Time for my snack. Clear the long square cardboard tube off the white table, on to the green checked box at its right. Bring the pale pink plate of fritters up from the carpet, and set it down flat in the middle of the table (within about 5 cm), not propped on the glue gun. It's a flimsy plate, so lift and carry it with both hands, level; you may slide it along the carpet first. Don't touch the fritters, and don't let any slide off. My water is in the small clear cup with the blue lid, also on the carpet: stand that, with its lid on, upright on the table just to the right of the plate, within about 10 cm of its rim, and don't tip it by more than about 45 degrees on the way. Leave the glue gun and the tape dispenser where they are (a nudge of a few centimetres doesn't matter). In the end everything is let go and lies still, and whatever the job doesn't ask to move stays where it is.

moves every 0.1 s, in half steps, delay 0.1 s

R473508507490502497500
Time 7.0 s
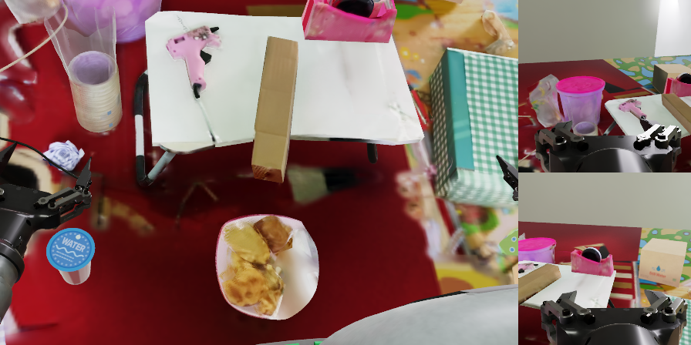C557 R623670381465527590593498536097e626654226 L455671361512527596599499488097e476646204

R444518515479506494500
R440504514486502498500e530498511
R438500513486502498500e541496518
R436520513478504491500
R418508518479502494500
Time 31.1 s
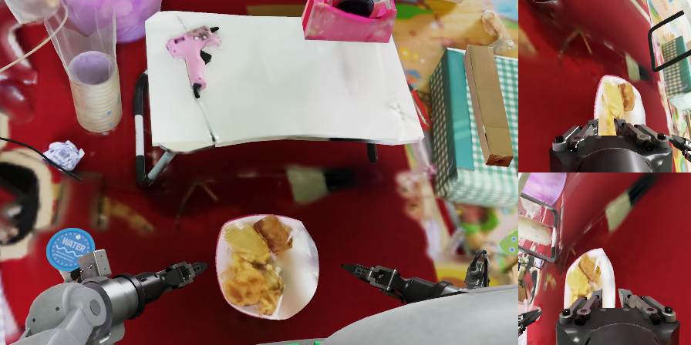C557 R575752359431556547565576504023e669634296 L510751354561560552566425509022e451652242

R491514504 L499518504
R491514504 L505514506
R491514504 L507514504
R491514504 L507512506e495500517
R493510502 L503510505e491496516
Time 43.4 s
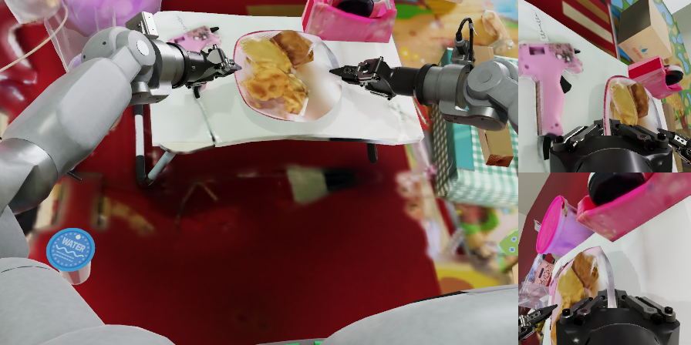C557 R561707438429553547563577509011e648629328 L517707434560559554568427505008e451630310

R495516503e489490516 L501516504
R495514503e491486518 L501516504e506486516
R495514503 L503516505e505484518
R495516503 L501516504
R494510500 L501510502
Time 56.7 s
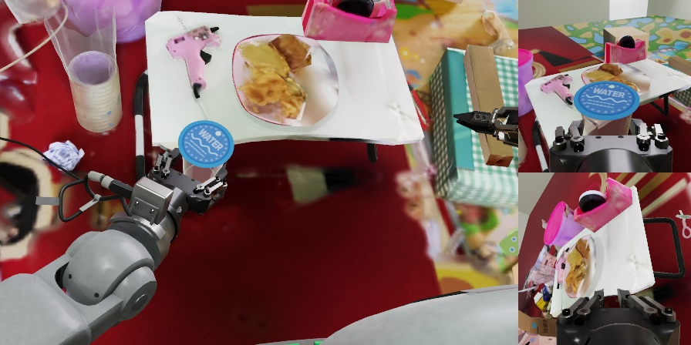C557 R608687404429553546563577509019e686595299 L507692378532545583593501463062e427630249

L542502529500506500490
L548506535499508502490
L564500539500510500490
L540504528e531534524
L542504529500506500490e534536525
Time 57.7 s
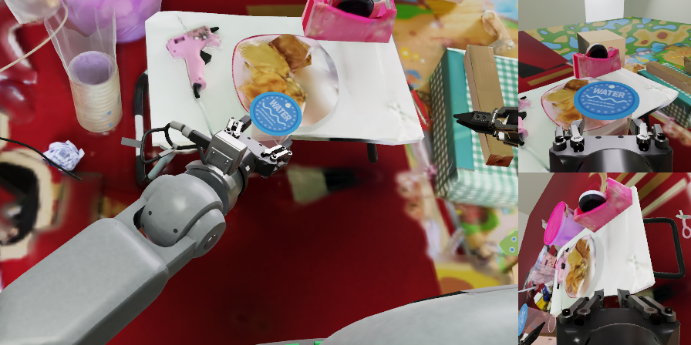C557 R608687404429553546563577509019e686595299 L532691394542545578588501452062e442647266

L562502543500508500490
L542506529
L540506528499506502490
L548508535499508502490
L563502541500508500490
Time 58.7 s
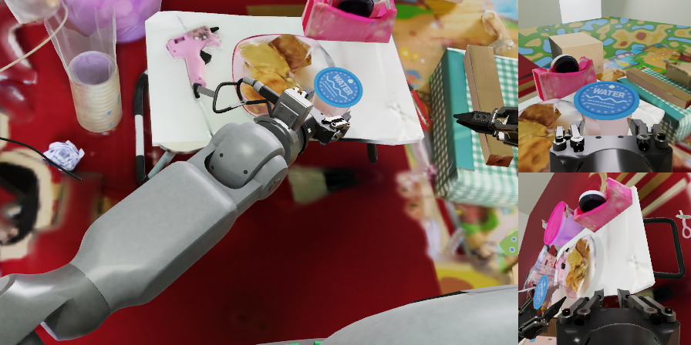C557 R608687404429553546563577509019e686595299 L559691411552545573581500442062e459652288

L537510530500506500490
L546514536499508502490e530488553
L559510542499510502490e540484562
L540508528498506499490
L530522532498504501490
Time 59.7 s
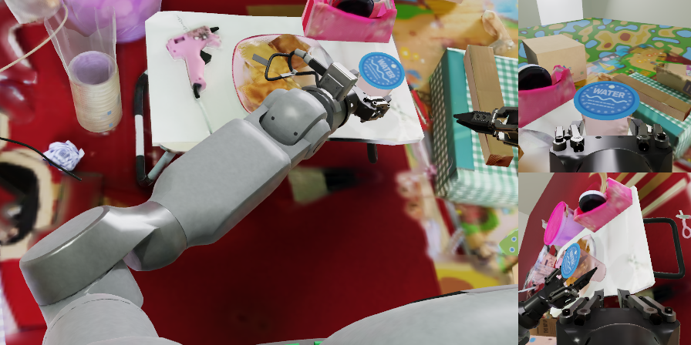C557 R608687404429553546563577509019e686595299 L579698426559545567575500434062e477649307

L505528518
L504526514
L503522511
L503518511
L501516511
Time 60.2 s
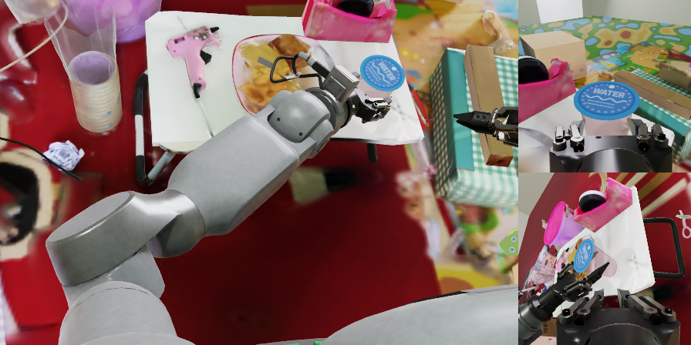C557 R608687404429553546563577509019e686595299 L581704430559545567575500434062e482647311

L502514509e505486518
L502514509e503486518
L499516510
L498514506
L498512501
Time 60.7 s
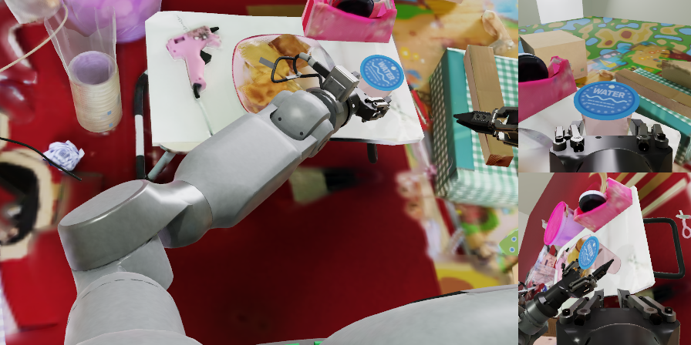C557 R608687404429553546563577509019e686595299 L582706433559544568575500434062e484645313

L496510499
L494510498
L494510498
L495510496
L495510496
L496510499
L496510499
L494510498499500502526
L495508496499500502526
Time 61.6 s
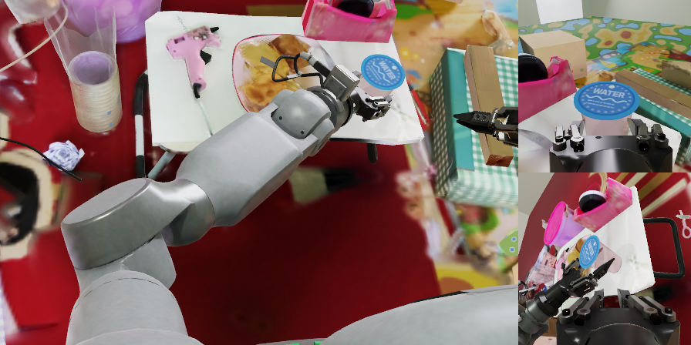C557 R608687404429553546563577509019e686595299 L583706433559545567575500434065e485645314

L496504499499500502520
L501494502500500500505
L503492503
L501492502
L502494501
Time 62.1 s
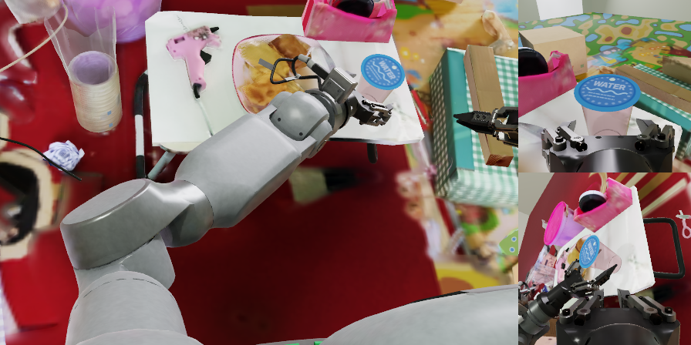C557 R608687404429553546563577509019e686595299 L582708432558546567575501434087e484645313

L486484483
L467474463
L460468453
L466462446
L481466459
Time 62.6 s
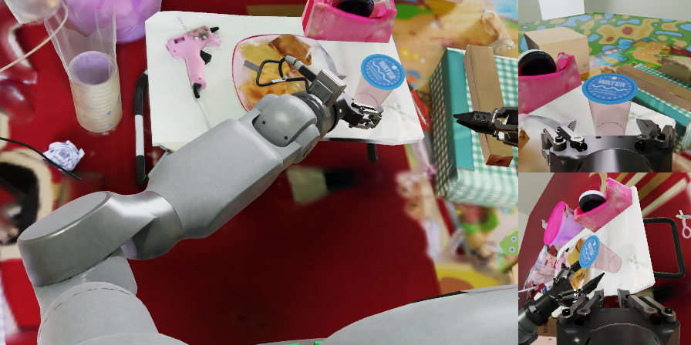C557 R608687404429553546563577509019e686595299 L574703426558546567576501434087e474646308

L476458460
L470442452
L464416452
L472398452
L484402462
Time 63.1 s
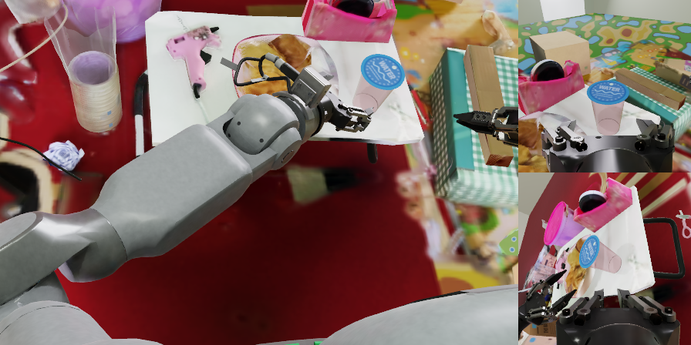C557 R608687404429553546563577509019e686595299 L565689415557547567576501435087e459645301

L487422467
L495460480
L500486492
L501504496
L501504496
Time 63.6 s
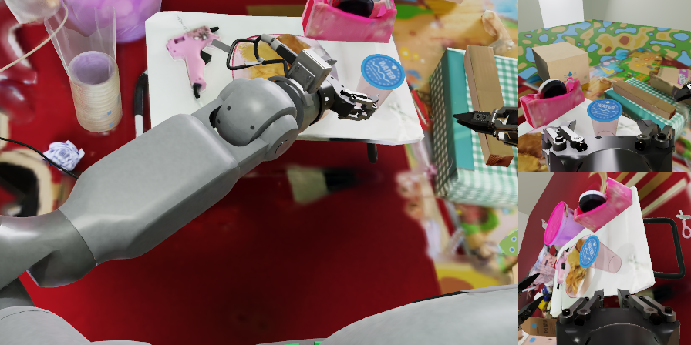C557 R608687404429553546563577509019e686595299 L563677411558545567575501434087e453643298

L501504496
hold
hold
hold
hold
hold
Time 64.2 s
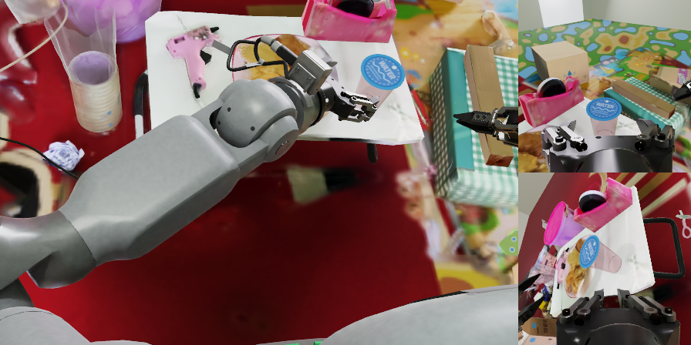C557 R608687404429553546563577509019e686595299 L563677410559546567575501434087e453643298

hold
hold
hold
hold
hold
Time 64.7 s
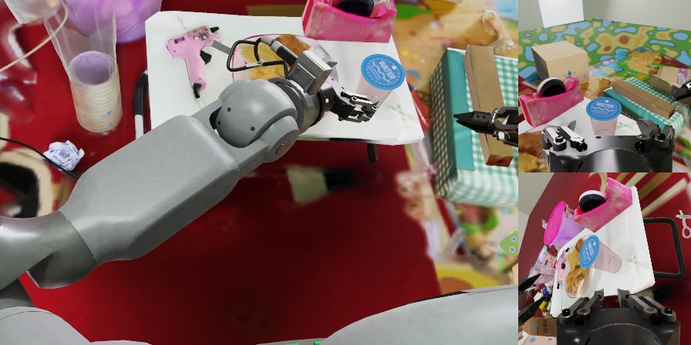C557 R608687404429553546563577509019e686595299 L563677410559546567575500434087e453643298

hold
hold
hold
hold
hold
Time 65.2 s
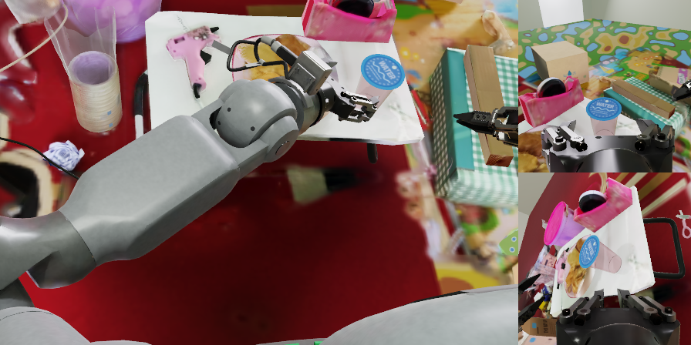C557 R608687404429553546563577509019e686595299 L563677410559546567575500434087e453643298

done
